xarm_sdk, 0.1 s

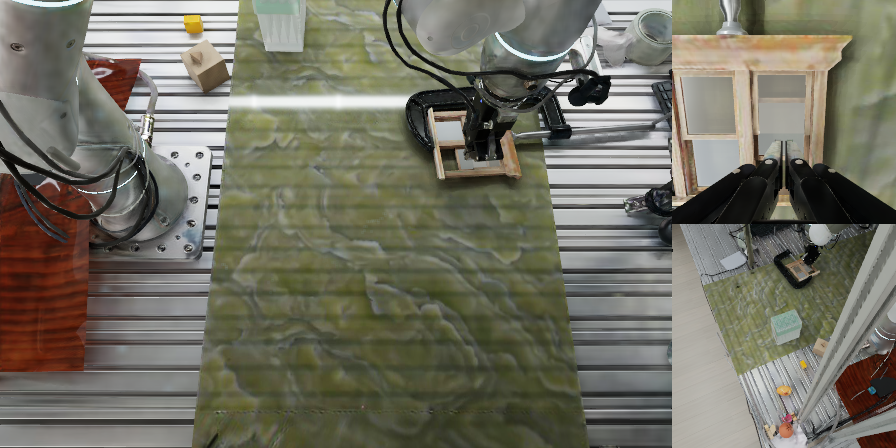R 584 81 37, 1 0 -100, 10 -100 0, 0. Camera 348 -346 818, 0 35 -94, 100 1 0
arm.set_servo_cartesian([583.7, 81.0, 37.4, 179.8, -0.4, 5.5])
arm.set_gripper_position(0)

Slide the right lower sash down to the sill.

arm.set_servo_cartesian([573.0, 81.3, 25.5, 179.7, -0.1, 5.7])
